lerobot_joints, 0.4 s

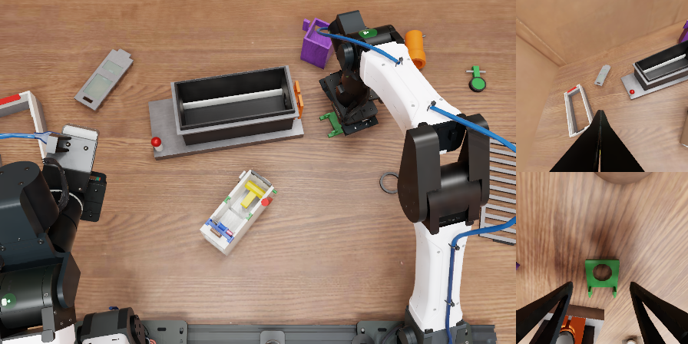R joints 14 131 106 -64 0 83, 433 -145 35, 1 0 -100, -93 -37 -1, 77. L joints 10 41 50 -43 1 25, 254 293 263, 81 12 -57, -9 -94 -34, 0. Camera 28 35 895, 31 -1 -95, 0 -100 1
{"right_j1.pos": 14.3, "right_j2.pos": 131.3, "right_j3.pos": 105.9, "right_j4.pos": -64.2, "right_j5.pos": -0.5, "right_j6.pos": 82.6, "right_grip.pos": 82, "left_j1.pos": 9.5, "left_j2.pos": 41.4, "left_j3.pos": 49.7, "left_j4.pos": -43.0, "left_j5.pos": 0.7, "left_j6.pos": 25.3, "left_grip.pos": 0}

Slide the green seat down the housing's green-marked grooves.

{"right_j1.pos": 14.2, "right_j2.pos": 132.5, "right_j3.pos": 104.2, "right_j4.pos": -61.7, "right_j5.pos": -1.3, "right_j6.pos": 81.8, "right_grip.pos": 83, "left_j1.pos": 9.5, "left_j2.pos": 41.4, "left_j3.pos": 49.7, "left_j4.pos": -43.0, "left_j5.pos": 0.7, "left_j6.pos": 25.3, "left_grip.pos": 0}
